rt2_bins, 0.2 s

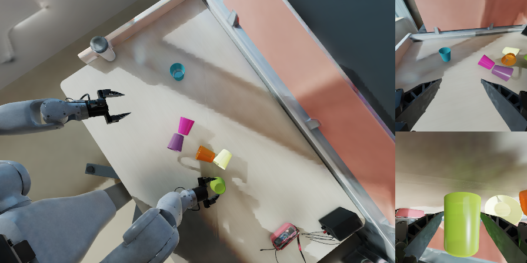R 474 -246 53, 78 -29 -56, 36 93 2, 68. L 352 302 184, 78 -20 -60, -26 -97 0, 83. Camera 506 -28 997, 5 6 -100, 82 -57 0

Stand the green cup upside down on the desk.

0 129 127 126 125 127 130 65 128 128 128 128 128 128 0
